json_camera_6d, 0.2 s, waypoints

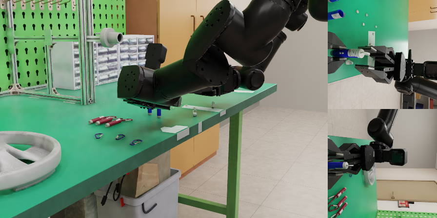R 63 -65 1210, -68 17 -71, -73 -14 67, 25. L 37 -23 1192, 48 13 86, 86 11 -50, 13. Camera 297, 0 -98 -22
{"right": {"position": [0.063, -0.065, 1.210], "rotation": [-0.010, -0.976, -0.217, -0.731, -0.141, 0.668], "gripper": 0.025}, "left": {"position": [0.037, -0.023, 1.192], "rotation": [0.158, -0.986, 0.062, 0.860, 0.106, -0.499], "gripper": 0.013}}

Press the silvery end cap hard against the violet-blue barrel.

{"right": {"position": [0.062, -0.065, 1.209], "rotation": [-0.004, -0.976, -0.216, -0.730, -0.145, 0.667], "gripper": 0.026}, "left": {"position": [0.037, -0.023, 1.192], "rotation": [0.157, -0.986, 0.061, 0.860, 0.106, -0.499], "gripper": 0.000}}
